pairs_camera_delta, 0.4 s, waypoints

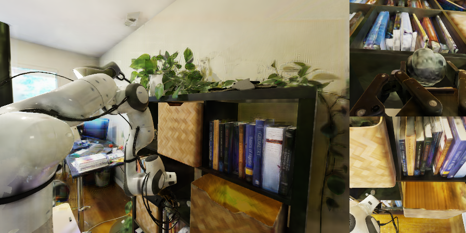R -30 513 818, 25 90 36, -74 -6 67, 66. Camera 653, 2 -100 -7

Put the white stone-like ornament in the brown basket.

position x=+32 y=-175 z=-88 rotation rx=-0.4 ry=+1.9 rz=+0.2 grip=-40
